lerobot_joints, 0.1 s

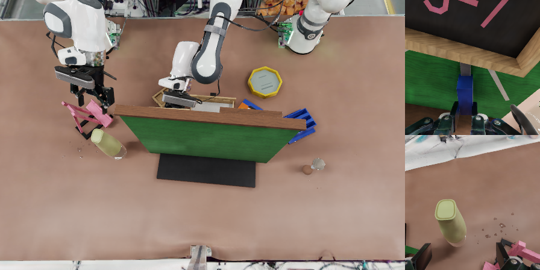R joints 9 -18 14 -147 -49 149 81, 495 -372 271, 55 -23 -81, -33 -94 5, 85. L joints -97 63 55 -94 21 179 -106, 538 -118 140, 81 -24 -54, -8 -95 31, 18. Camera 870 30 1042, -34 -1 -94, 0 100 -2
{"right_j1.pos": 9.4, "right_j2.pos": -17.5, "right_j3.pos": 13.6, "right_j4.pos": -147.3, "right_j5.pos": -48.6, "right_j6.pos": 149.2, "right_j7.pos": 81.0, "right_grip.pos": 100, "left_j1.pos": -96.5, "left_j2.pos": 63.3, "left_j3.pos": 54.7, "left_j4.pos": -94.1, "left_j5.pos": 21.0, "left_j6.pos": 178.5, "left_j7.pos": -106.1, "left_grip.pos": 21}

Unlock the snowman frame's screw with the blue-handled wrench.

{"right_j1.pos": 9.4, "right_j2.pos": -17.5, "right_j3.pos": 13.6, "right_j4.pos": -147.3, "right_j5.pos": -48.6, "right_j6.pos": 149.2, "right_j7.pos": 81.0, "right_grip.pos": 100, "left_j1.pos": -98.8, "left_j2.pos": 67.3, "left_j3.pos": 58.9, "left_j4.pos": -95.1, "left_j5.pos": 18.2, "left_j6.pos": 183.8, "left_j7.pos": -111.5, "left_grip.pos": 0}
